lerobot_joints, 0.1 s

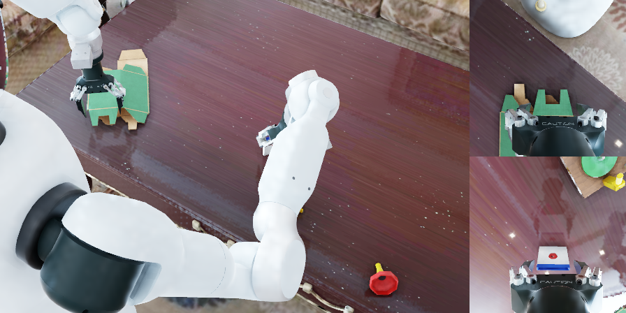R joints -21 75 8 68 146 43 73, 619 -97 45, 24 41 -88, -86 51 0, 77. L joints -53 -63 141 -81 -21 -27 27, 460 323 37, -8 -7 -99, -64 77 0, 88. Camera -165 -493 1064, 52 34 -78, 54 -84 0
{"right_j1.pos": -21.3, "right_j2.pos": 75.1, "right_j3.pos": 7.8, "right_j4.pos": 67.6, "right_j5.pos": 146.4, "right_j6.pos": 42.8, "right_j7.pos": 73.2, "right_grip.pos": 77, "left_j1.pos": -53.3, "left_j2.pos": -62.8, "left_j3.pos": 140.9, "left_j4.pos": -81.1, "left_j5.pos": -21.0, "left_j6.pos": -27.2, "left_j7.pos": 26.6, "left_grip.pos": 87}

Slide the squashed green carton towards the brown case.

{"right_j1.pos": -21.3, "right_j2.pos": 75.1, "right_j3.pos": 7.8, "right_j4.pos": 67.6, "right_j5.pos": 146.4, "right_j6.pos": 42.8, "right_j7.pos": 73.2, "right_grip.pos": 77, "left_j1.pos": -52.5, "left_j2.pos": -62.9, "left_j3.pos": 140.7, "left_j4.pos": -80.6, "left_j5.pos": -20.8, "left_j6.pos": -27.0, "left_j7.pos": 26.2, "left_grip.pos": 87}
